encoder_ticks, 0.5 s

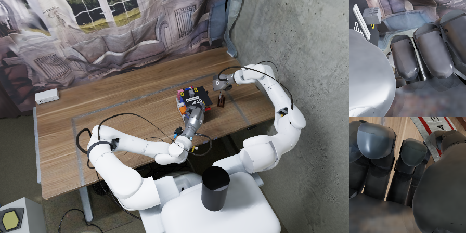R joints -30 -66 -12 -91 -86 67 6, 563 -410 164, 39 -48 -79, -66 -74 13, 1, tips -41 -160 225, -41 -168 225, -8 -128 156, 13 -124 144, 20 -139 139. L joints -23 23 128 -128 123 38 -66, 423 -144 265, 95 8 -29, 22 -85 48, 92, tips -70 123 226, -70 230 222, -16 144 139, 0 148 130, 17 150 126. Camera -195 170 1238, 52 -19 -83, -34 -94 0
1706,1302,1916,1018,1073,2810,2118,1,-41,-160,225,-41,-168,225,-8,-128,156,13,-124,144,20,-139,139,1784,2310,3502,589,3447,2477,1302,92,-70,123,226,-70,230,222,-16,144,139,0,148,130,17,150,126

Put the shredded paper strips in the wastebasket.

1896,1313,1770,841,1635,2589,2892,0,-41,-160,225,-41,-168,225,-8,-128,156,13,-124,144,20,-139,139,1784,2310,3502,589,3447,2477,1302,95,-70,123,226,-69,229,222,-16,144,139,0,148,130,17,150,127
